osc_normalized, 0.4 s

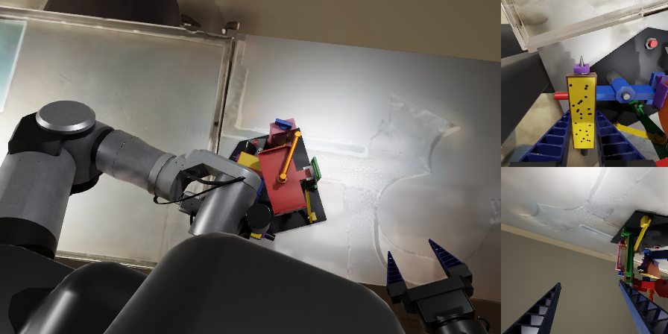R 271 -290 216, 71 36 -60, -59 77 -24, 79. L 205 50 146, 0 1 -100, 100 0 0, 30. Camera 140 -1 973, 23 9 -97, 35 -94 0

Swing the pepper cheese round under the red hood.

[0.000, 0.000, 0.000, 0.000, 0.000, 0.000, -0.52, 0.017, -0.122, 0.000, 0.000, -0.002, 0.452, 1.00]
